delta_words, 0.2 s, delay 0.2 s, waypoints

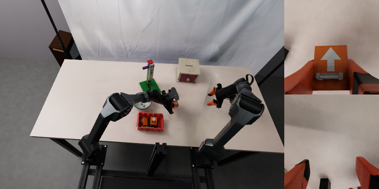R 454 852 522, -38 91 16, -25 7 -97, 63. L 221 888 503, 66 73 17, 23 2 -97, 39. Camera 943, 2 84 54, 100 -2 0

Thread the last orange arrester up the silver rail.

R right 1 down 1 near 1 tipaway 0 open 1 L right 16 down 16 away 2 tipaway 1 ccw 1 tipright 2 close 39
